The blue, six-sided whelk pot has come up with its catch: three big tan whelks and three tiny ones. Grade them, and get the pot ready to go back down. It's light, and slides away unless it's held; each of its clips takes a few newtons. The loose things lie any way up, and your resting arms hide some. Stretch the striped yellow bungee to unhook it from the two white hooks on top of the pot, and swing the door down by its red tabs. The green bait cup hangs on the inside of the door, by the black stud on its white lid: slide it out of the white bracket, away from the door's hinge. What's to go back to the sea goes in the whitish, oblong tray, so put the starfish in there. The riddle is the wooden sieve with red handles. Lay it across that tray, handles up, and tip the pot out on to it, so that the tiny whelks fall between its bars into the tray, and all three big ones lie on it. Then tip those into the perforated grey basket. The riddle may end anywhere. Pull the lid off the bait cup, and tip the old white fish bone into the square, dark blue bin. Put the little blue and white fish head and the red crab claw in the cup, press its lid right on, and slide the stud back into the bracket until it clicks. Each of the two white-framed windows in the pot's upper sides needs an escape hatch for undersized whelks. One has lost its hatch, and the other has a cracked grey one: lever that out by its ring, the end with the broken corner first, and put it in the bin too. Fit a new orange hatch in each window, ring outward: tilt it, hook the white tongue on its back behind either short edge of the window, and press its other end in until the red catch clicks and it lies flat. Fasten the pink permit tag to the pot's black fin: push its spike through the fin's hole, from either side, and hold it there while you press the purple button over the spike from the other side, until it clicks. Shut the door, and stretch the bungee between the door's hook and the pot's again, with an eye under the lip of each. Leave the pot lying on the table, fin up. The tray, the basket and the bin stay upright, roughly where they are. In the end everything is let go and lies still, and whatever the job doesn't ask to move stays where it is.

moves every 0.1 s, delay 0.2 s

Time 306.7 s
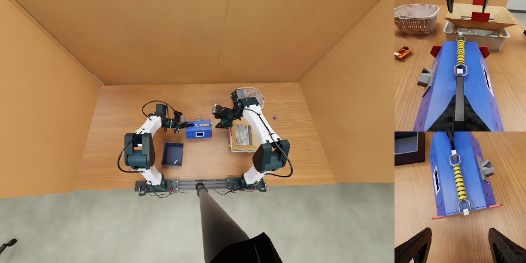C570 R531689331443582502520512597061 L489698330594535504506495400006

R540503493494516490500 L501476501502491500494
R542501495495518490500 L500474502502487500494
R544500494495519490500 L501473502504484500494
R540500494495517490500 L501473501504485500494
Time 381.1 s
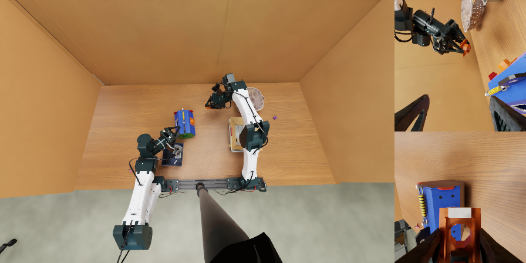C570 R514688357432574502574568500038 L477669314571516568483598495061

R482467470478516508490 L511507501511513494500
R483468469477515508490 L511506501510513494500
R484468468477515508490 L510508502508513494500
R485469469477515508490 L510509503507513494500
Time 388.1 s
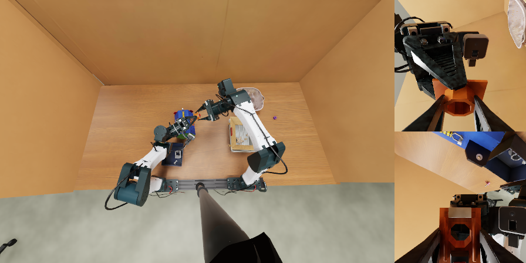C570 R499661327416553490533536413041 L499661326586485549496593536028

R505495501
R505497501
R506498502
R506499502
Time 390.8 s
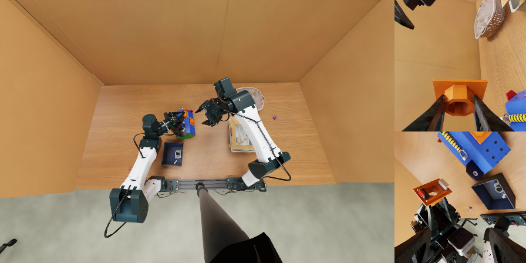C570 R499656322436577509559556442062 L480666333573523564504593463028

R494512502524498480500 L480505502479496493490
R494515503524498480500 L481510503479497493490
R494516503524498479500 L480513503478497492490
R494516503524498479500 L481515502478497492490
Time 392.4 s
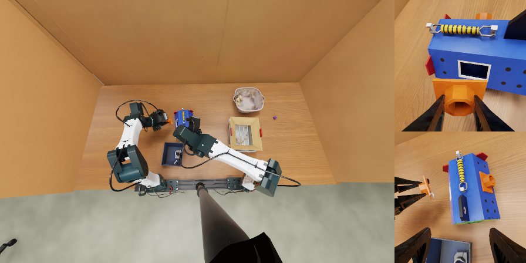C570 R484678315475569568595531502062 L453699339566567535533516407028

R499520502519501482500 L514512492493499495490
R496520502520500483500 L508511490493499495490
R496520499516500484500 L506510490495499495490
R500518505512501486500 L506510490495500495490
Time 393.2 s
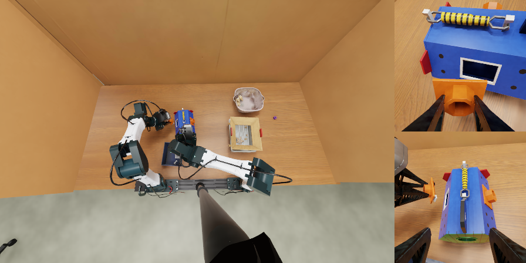C570 R480686316482553583598511514062 L456703339565567535536513408028

R502514511505503494500 L503498499
R502513512504503494500 L502498500
R503514512504503494500
R502512510504503495500
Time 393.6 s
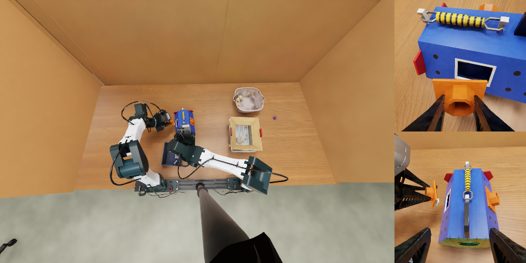C570 R479688318483552584598509515062 L457703339567566535536512407028

R503510507503503495500
R503510505503504495500
R503509505503504496500
R503509505503504496500
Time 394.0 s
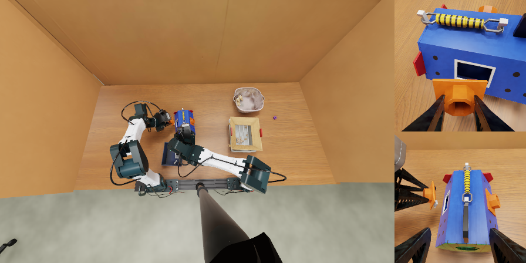C570 R479689319483552584598508515062 L457703339567566534536512407028

R503508505503504496500
R503506504502503497500
R502502503502502498500
R501499502
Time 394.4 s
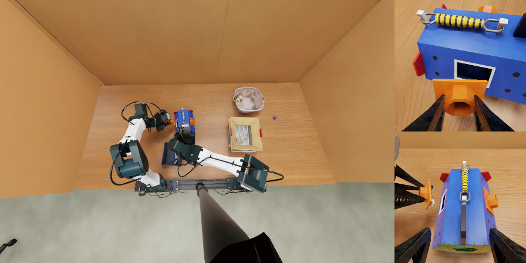C570 R480691320487551585599505513062 L457703339567566534536512407028

hold
hold
hold
hold
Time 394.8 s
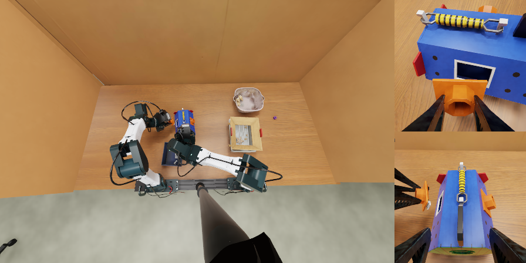C570 R480691321488550586599504512062 L457703339567566534536512407028

hold
R499504500499500500473
R499508501499500499473
R499512502499500499487
R499513502500500498500
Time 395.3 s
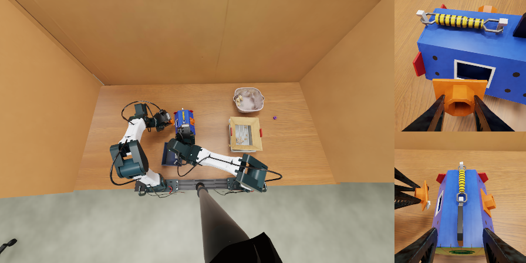C570 R480692321488550586599503512037 L457703339567566534536512407028

R501510501
R502506500
R502505505
R501506509
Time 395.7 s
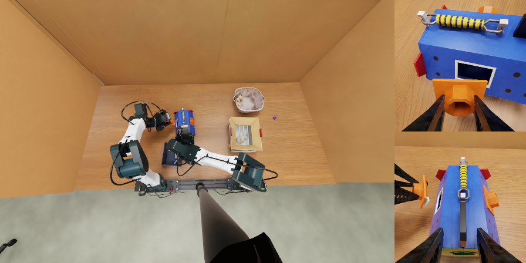C570 R479695321488550586599502512037 L457703339567565535536512407028

R501508511
R501507506
R499505505
R497505505
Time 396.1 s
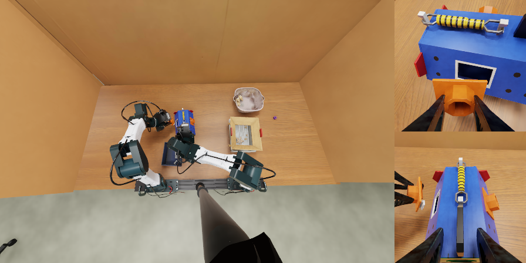C570 R480696324490550586599501511037 L457703339567565535536512407028

R497506506
R497507506
R496505506498498501500
R496502504498498501500
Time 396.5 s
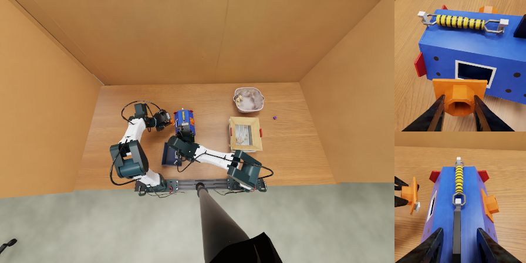C570 R480698326491549587599501510037 L457703339567565535536512407028

R496501501498498501500
R495499500498498502500
R494499500498498502500
R495499500498498502500
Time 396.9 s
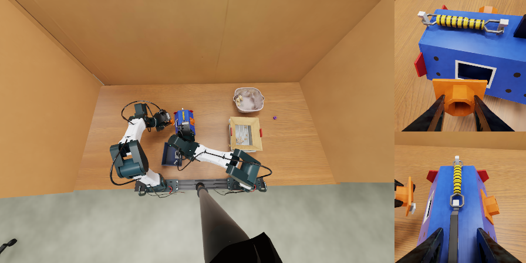C570 R481699327491550586599500510037 L457703339567565535536512407028

R495499500499498502500
R495498500
R496498500
R497498500
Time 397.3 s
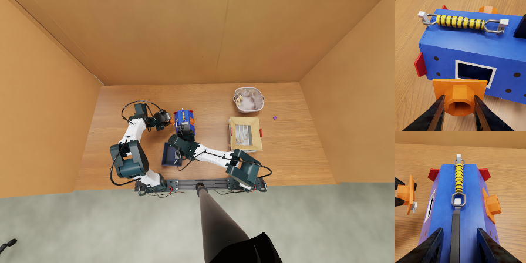C570 R480699327490551586599501511037 L457703339567565535536512407028

R498497501
R498497501
R498497501
R499497501
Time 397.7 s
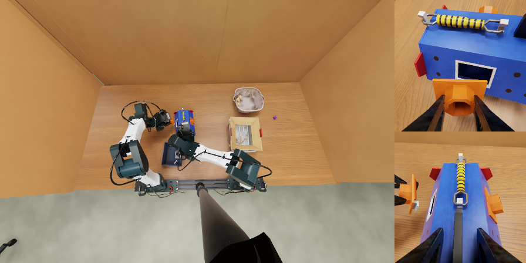C570 R480699327489551585599501512037 L457703339567566535536512407028

hold
hold
hold
R500499500500500500463
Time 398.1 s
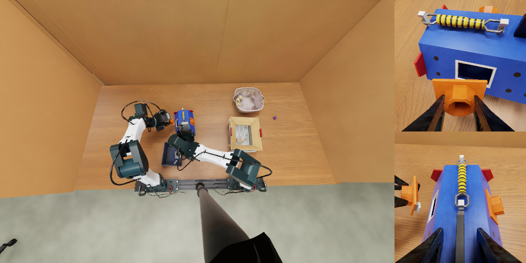C570 R479699327489551586599502512037 L457703339567566535536512407028

R500499500500500500463
R500499500500500500488
R500500500500500500494
R500500500500500501494
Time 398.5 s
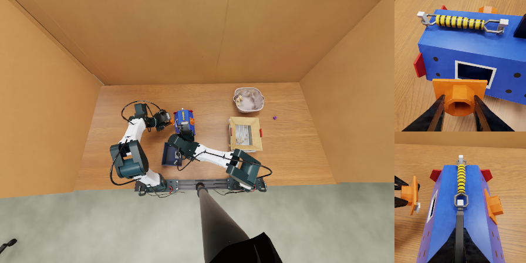C570 R479699327489551586599501512006 L457703339567566535536512407028

R500500500500500501494
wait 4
L502501499
L505503499501500500490
L507504497501499500490
L508506496502499500490
L506507492
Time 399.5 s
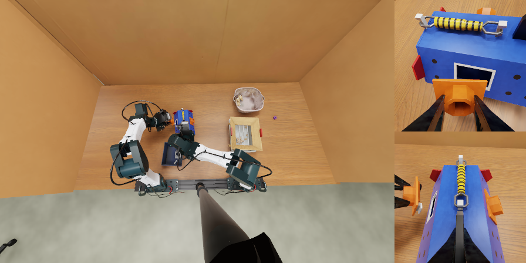C570 R479699328488551585599502513006 L458703341567565536534516407028

L503504491
L501500493
L501500494
L501500494
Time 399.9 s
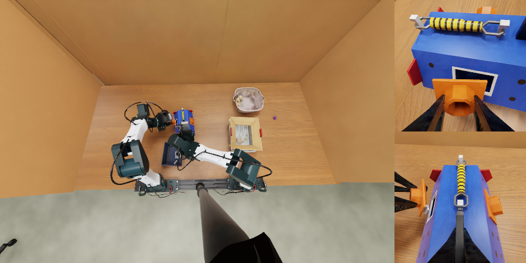C570 R479699328488551585599502513006 L459705340567565535534515407028

L501500494
L501499495
L500497497
L500498499
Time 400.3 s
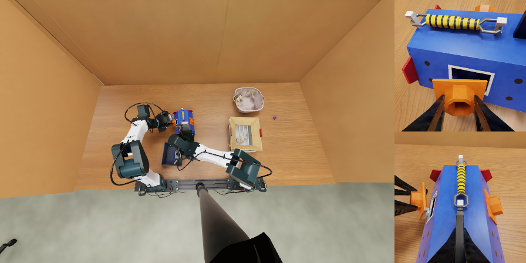C570 R479699328488550586599502513006 L459705339567565536535514408028

hold
hold
hold
L502501501
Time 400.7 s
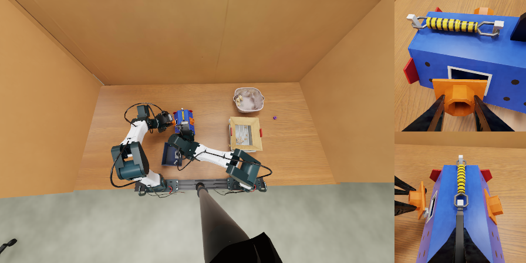C570 R479699328488550586599502513006 L460704338567565536536514408028

L505502503
L507504502
L507505501
L504505499
L502504500
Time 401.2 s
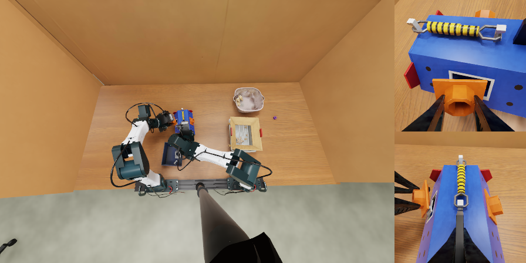C570 R479699328488550586599502513006 L461705339567565537535516408028

L501503500
L501503500
L501503500
L501503500
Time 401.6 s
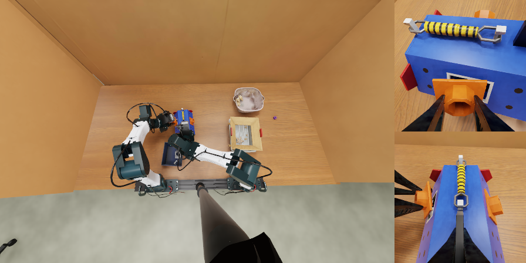C570 R479699328488550586599502513006 L462705339567565537536515408028

L500503500
L500503500
L500503500
L500503500
L500502500
L500502500
L500502500
L500503498
L500505497
L500505495
L500503495
L500501494
L501501493
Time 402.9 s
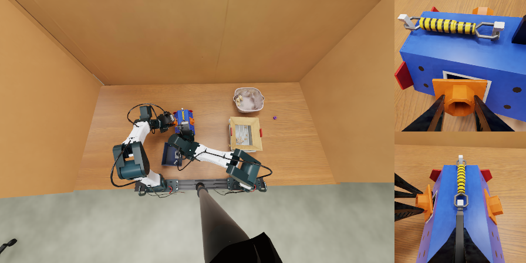C570 R479699328488550586599502512006 L462706339567565536536515408028

L500501493
L500501493
L500501493
L500501494
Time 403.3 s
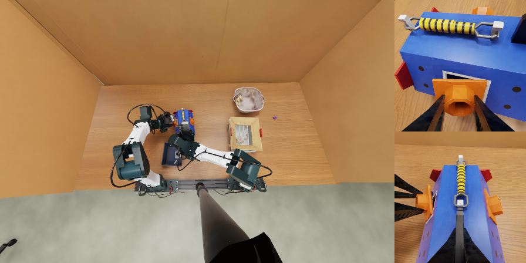C570 R479699328488550586599502512006 L462706339567565537536516408028

L500501494
L500501495
L500500496
L500500498
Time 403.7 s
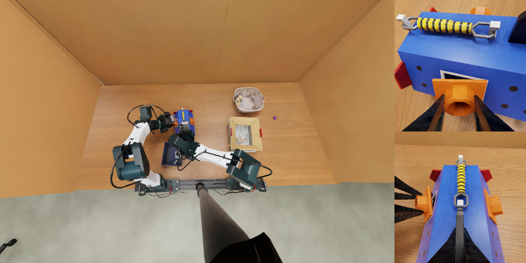C570 R479699328488550586599502512006 L462706338567565537536515408028

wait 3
L500499500
hold
L500498500
L500498500
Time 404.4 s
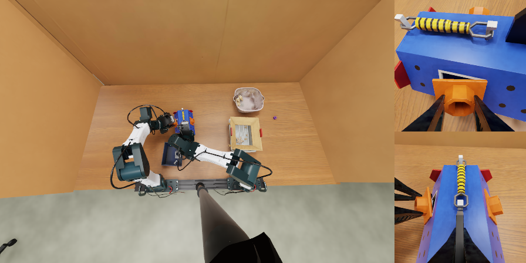C570 R479699328488550586599502512006 L462706337567565537536515408028

L500498501
L500498500
L500498500
L500498501
L500498501
L500498501
L500498501
L500498501
L500498501
L500498501
L500498501
L500498501
L501499501
L502499501
L503500501499502499490
L504500501498504499490
L505500502496507499490
